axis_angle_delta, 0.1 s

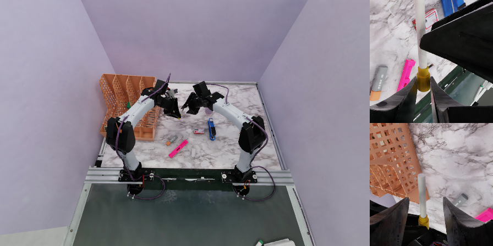R 363 21 175, 43 49 -76, -27 -73 -63, 43. L 316 62 173, 13 -68 -72, -25 -73 64, 15. Camera -180 34 939, 50 -1 -86, 1 -100 2

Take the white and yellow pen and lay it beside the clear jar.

right position: 0.6 0.6 -0.2; rotation: 0.63 -0.76 -0.13 0.9; gripper: 4.2
left rotation: -0.58 -0.12 -0.81 0.1; gripper: 0.0
